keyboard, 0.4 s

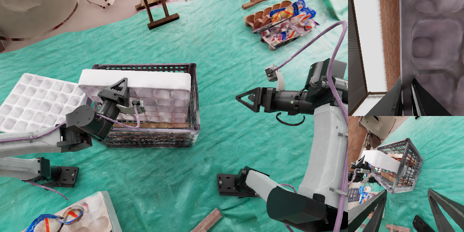R 219 472 257, -68 60 43, 73 60 33, 79. L -172 465 314, 34 1 94, 0 100 -1, 13. Camera 788, -2 92 38, 100 2 0

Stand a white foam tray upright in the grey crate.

L> f4 w3 q2 x13
